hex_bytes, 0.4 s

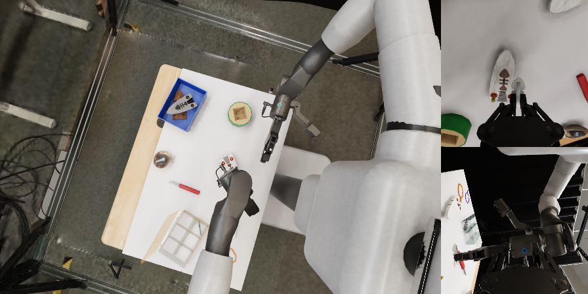R 135 684 6, -35 -11 -93, 1 -99 12, 35. L 20 836 -55, -6 100 5, -83 -2 -56, 7. Camera 927, -1 100 6, 100 1 0

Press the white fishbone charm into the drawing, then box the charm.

8008008008008008007FA8A8A657E07697305C2FFF
